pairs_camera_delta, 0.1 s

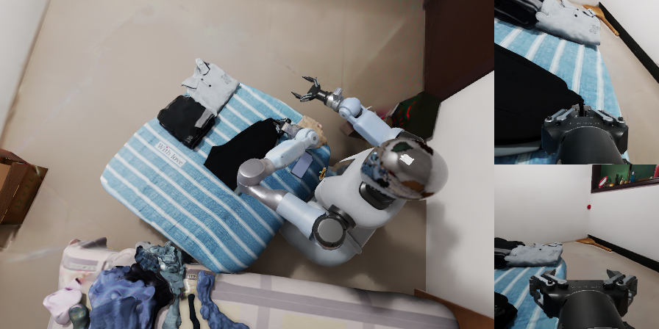R 254 -414 1373, -79 -49 35, 57 -80 17, 103. L 148 -235 1447, -41 -40 82, 51 -85 -16, 10. Camera 1414, 1 -21 -98

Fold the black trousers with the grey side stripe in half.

R: position x=+0 y=+0 z=+0 | L: position x=+2 y=+1 z=+10 rotation rx=+0.0 ry=+0.4 rz=+0.0 grip=-10
